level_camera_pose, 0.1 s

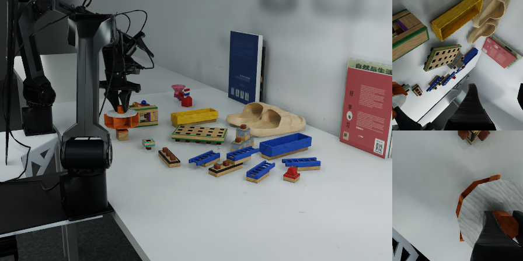R -222 349 1318, 8 97 24, 95 0 -32, 24. L -169 237 1516, 79 51 -35, 61 -71 35, 49. Camera 451, 0 30 95, 100 -1 0
R444587580508597524595500468024 L458559629579551465561429535049

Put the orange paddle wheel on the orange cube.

R444588580508597525595500468000 L458559629579551464561429535050
